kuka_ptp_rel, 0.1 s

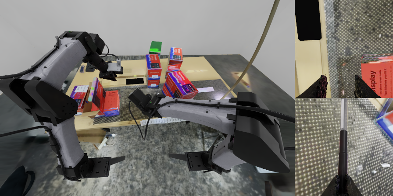R joints 54 111 75 -22 32 1, 344 8 72, 68 4 -73, 51 -73 45, 9. L joints -8 128 132 -81 14 81, 465 202 166, 18 -27 -94, -98 0 -19, 31. Camera 55 15 546, 54 -4 -84, -5 -100 2

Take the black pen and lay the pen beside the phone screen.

R: PTP_REL {A1 -0.69, A2 -0.65, A3 -1.81, A4 2.88, A5 -1.80, A6 -4.69}
R: GRIP(0.0)
L: GRIP(29.8)
